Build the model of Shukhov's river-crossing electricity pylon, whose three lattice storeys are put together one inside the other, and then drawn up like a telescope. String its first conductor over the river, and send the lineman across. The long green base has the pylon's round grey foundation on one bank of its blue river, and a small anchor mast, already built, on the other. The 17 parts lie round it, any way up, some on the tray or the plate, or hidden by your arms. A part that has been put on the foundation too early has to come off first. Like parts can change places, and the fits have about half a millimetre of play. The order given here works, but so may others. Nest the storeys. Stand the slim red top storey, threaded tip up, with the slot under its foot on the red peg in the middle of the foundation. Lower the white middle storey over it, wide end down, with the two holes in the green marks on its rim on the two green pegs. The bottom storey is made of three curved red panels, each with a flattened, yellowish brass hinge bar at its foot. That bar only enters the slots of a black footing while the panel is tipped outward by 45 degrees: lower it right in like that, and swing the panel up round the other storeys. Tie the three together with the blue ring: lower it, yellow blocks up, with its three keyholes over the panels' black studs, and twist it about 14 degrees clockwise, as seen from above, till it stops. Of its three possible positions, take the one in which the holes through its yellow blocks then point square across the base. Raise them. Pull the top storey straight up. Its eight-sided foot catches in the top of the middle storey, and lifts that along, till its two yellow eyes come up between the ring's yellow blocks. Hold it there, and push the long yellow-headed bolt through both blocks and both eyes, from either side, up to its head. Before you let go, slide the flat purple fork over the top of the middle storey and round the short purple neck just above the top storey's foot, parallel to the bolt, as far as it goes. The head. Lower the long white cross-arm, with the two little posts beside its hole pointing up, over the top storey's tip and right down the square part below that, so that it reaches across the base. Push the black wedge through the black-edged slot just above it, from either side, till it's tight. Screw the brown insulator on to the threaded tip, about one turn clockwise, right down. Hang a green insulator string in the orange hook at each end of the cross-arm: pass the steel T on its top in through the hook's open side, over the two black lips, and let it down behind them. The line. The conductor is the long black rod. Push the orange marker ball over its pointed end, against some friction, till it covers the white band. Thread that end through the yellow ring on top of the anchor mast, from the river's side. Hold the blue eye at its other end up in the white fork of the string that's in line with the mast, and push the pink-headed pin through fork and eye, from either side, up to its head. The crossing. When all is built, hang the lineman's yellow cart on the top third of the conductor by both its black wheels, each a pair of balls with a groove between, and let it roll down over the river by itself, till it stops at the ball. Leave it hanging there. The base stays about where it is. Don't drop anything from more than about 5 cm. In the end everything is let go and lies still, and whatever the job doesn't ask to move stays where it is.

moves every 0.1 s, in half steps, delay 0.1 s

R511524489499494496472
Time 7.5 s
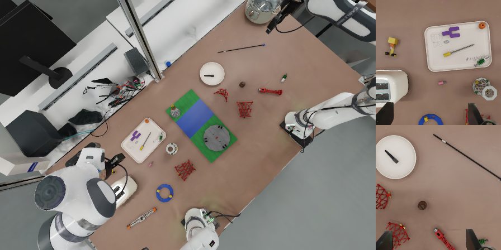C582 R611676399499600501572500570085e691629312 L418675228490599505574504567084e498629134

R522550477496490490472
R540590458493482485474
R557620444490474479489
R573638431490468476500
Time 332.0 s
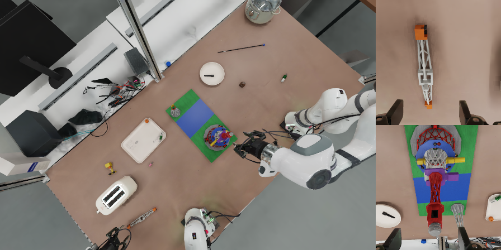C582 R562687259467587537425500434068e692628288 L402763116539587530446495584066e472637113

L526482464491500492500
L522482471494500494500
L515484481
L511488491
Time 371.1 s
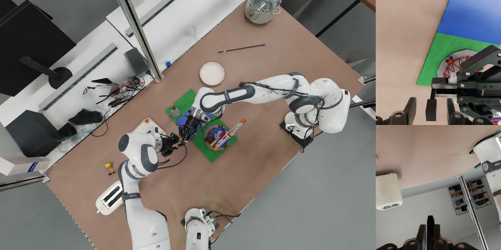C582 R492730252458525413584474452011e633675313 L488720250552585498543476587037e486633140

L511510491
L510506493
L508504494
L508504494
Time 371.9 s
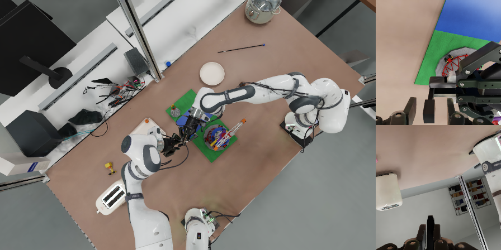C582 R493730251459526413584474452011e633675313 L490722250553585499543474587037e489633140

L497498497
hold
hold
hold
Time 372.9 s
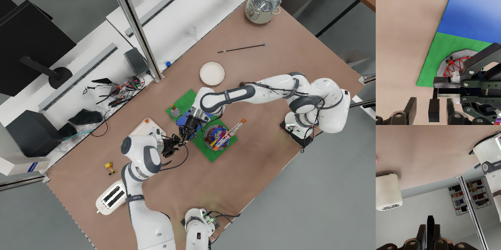C582 R493730252458526413584474452011e633675313 L489721249552586500542475587029e490632140

L501500501499500499478
L500502500499500499488
L500502500499500499488
L500502500499500499488
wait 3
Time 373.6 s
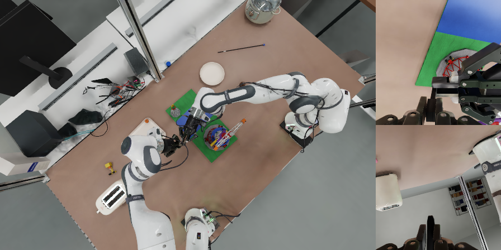C582 R493731251459526413584474452011e633675313 L490721249552585500542474587011e490632140

hold
hold
hold
hold
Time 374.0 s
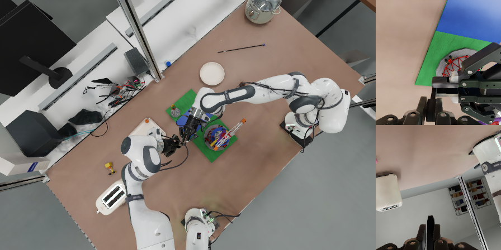C582 R493731252459526413584474452011e633675313 L490722249553585500542474587011e490632140

hold
hold
hold
hold
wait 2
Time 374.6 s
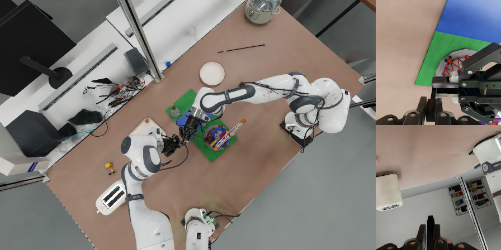C582 R493731252459526413584474452011e633675313 L490721250553585500542474587011e489632140

R500500500500500500520
R503502503501500501520
R503502503501500501520
R503504503500500500509
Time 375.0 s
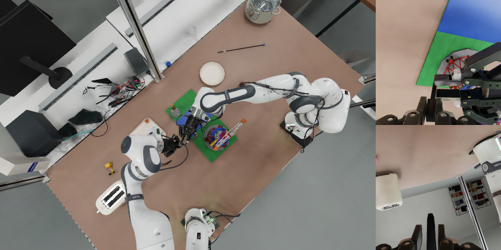C582 R493730252458525413584475452031e633674313 L489722249552585499542475587011e489632140

R512504514 L503496503
R520504528 L503496503
R529502542 L503496503
R536498549 L503496503
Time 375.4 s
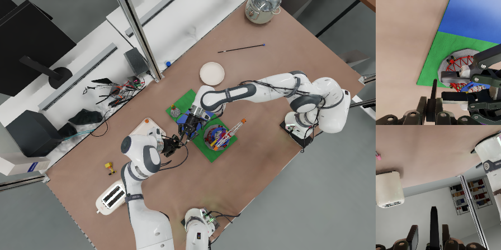C582 R493728256457525413584475451030e634673315 L489722249552585499542475587011e489633140

R542496549 L503496503
R542496543 L503496503
R539498535 L503496503
R534502525 L503496503
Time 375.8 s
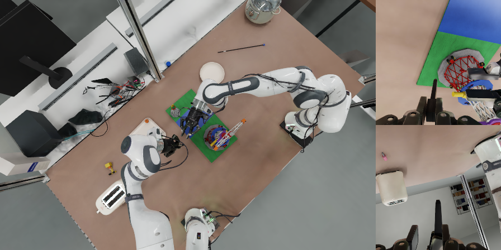C582 R496726264457525413584475451030e637669318 L489722249552585499542475587011e489633140

R528506511 L503496503
R524508507 L503496503
R523508505
R523506508
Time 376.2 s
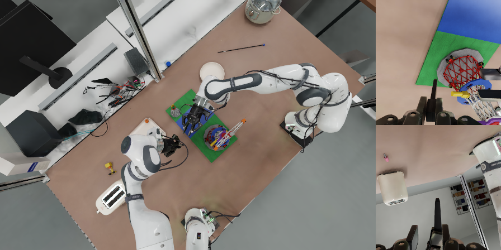C582 R498725267457526413584475451030e639667320 L490722249553585499542475587011e489633140

R521506512
R523504514
R521504512
R518506507
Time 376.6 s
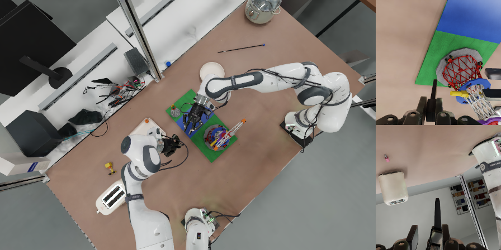C582 R499725269457526413584475451030e639666320 L490721249553585499542475587011e489633140

R516508501
R514510497
R514510494
R511510494
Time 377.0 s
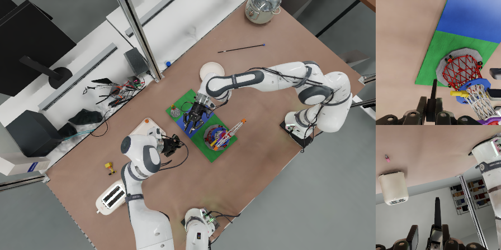C582 R500724270457526413584475451030e640666321 L490721249553585499542475587011e489633140

R510510496
R507506498
R504502501
hold
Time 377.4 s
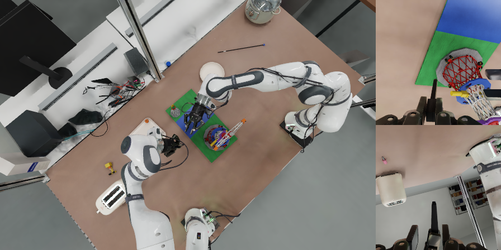C582 R501726269458525413584474453030e640665321 L490721249553585499542475587011e490632140

hold
hold
hold
hold
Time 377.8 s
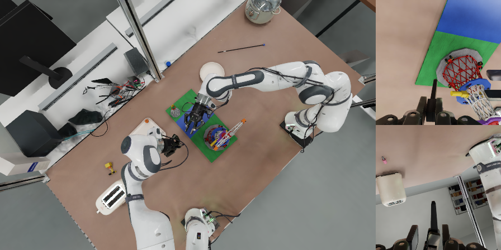C582 R502726269458525413584474452030e640665321 L490721249553585499542475587011e491632140

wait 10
L510502479499502510490
L521502453495502520490
L531504425491504533490
L537504402488504544490
L539504391488504553490
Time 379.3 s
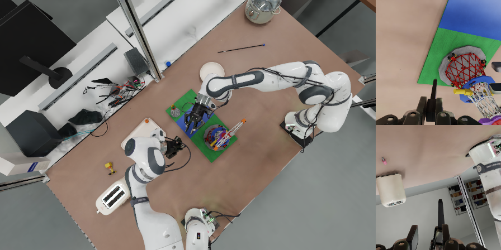C582 R502726269459526413584474453030e640665321 L495721244548588497545478586011e505631138

L535504386488504558490
L532500392491504558490
L534496402494504555490
L541492406498504557490
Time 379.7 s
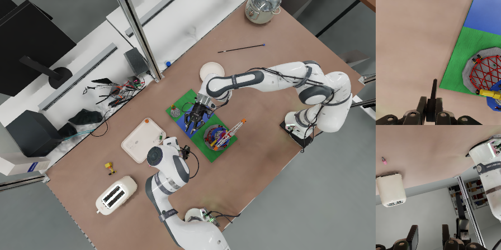C582 R502726269459526413584474452030e640665321 L501722231523597492551495586011e537633131

L548492405499504558490
L555488411505504561490e659602367
L561484417508502564490e644618355
L563480433514500566490
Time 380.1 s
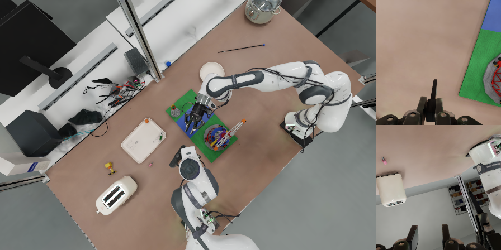C582 R502726269459526413584474452030e640665321 L509721221500600493555506584011e559643118

L559476445519502569490
L559472462525502569490
L560470475529504570490
L576462496538506576490
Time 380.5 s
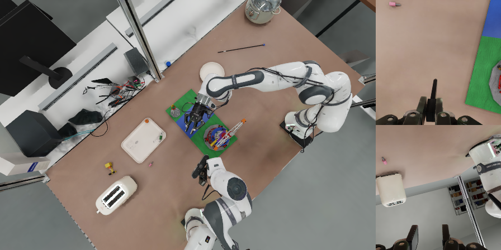C582 R502726269459526413584474452030e640665321 L524717214469595506555513582011e574664095

L592454514546508579490
L607446537552512576490
L615440551555514573490e517634436
L621438567556516566490e514604463
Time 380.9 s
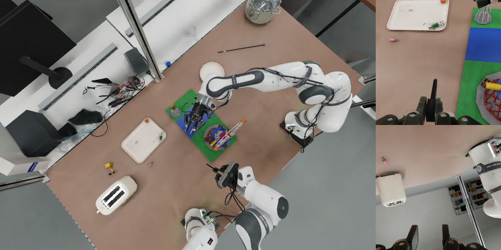C582 R502726269459526413584474452030e640665321 L542711219442575531558511581011e579684081

L627442579555518559490
L631448589552522547490
L632452594549524542490e519542521
L617454594546522536490e522526532
